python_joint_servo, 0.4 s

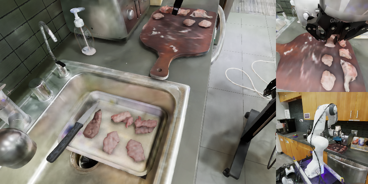R joints 7 12 6 -138 -12 163 5, 536 136 74, 22 3 -97, 31 -95 4, 34. Camera 252 797 422, 39 -49 -78, -83 -56 -7
arm.servo_j([0.130, 0.210, 0.103, -2.412, -0.203, 2.852, 0.087])
arm.gripper.move(0.034)

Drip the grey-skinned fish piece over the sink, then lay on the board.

arm.servo_j([0.150, 0.256, 0.059, -2.429, -0.258, 2.921, 0.150])
arm.gripper.move(0.001)
